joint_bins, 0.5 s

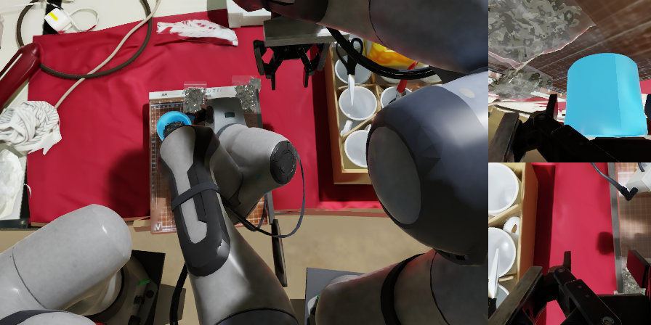R joints 10 9 11 -121 2 106 10, 416 -75 180, -40 -8 -91, -19 98 -1, 61. L joints 40 -58 -105 -162 -26 146 -95, 329 157 79, 36 65 -66, -88 48 0, 88. Camera -1 -26 907, 31 3 -95, 10 -100 0

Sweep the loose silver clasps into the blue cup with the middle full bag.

128 128 128 128 128 128 128 177 126 127 129 128 127 126 129 255
